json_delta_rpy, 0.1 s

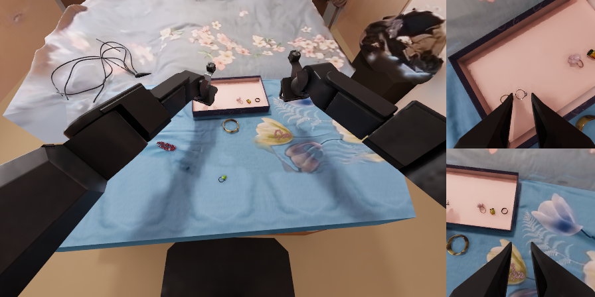R 703 -189 108, 52 12 -85, 23 -97 0, 32. L 761 89 28, 46 -21 -86, -43 -90 -1, 32. Base. Camera 217 26 550, 51 0 -86, 1 -100 0

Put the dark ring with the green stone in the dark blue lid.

{"right": {"grip": 0.33}, "left": {"position": {"x": 0.5, "y": -1.7, "z": 0.8}, "rotation": {"roll": -0.2, "pitch": 0.0, "yaw": 0.0}, "grip": 0.33}}
